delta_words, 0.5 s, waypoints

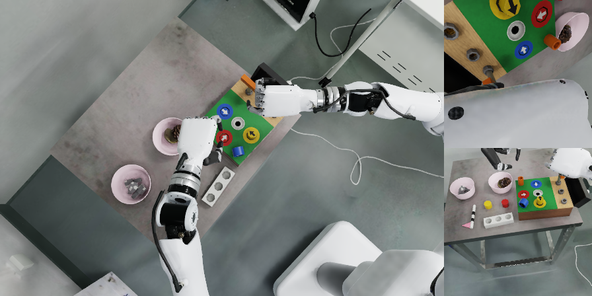R 87 820 263, -54 82 20, -81 -44 -40, 36, tips -39 122 190, -44 175 208, -50 121 152, -70 125 143, -91 131 136. L -3 766 154, 53 81 26, -5 -27 96, 24, tips 22 99 201, 22 159 213, 33 118 159, 55 122 155, 77 127 151. Camera 1001, 0 99 16, 100 0 0

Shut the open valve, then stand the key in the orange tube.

R right 7 down 5 away 46 tipaway 22 ccw 26 tipright 1 open 5t500501500i500499500 L right 0 open 6
